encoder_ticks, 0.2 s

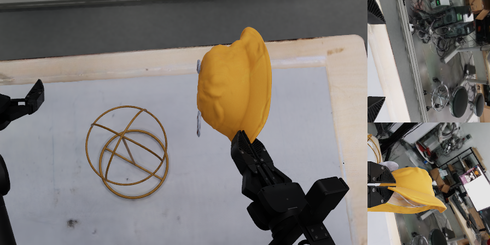R joints 40 -19 10 -151 -41 25 -20, 362 -107 326, 90 31 -32, 14 -88 -46, 5. L joints -12 9 13 -94 -18 45 -42, 575 328 161, 76 -22 -61, -28 -96 1, 108. Camera 153 11 1203, 27 -2 -96, -7 -100 0
2503,1828,2158,327,1585,2331,1816,5,1915,2149,2191,980,1845,2557,1575,108

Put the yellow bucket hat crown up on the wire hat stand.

2508,1852,2142,332,1504,2308,1863,0,1915,2149,2191,980,1845,2557,1575,108
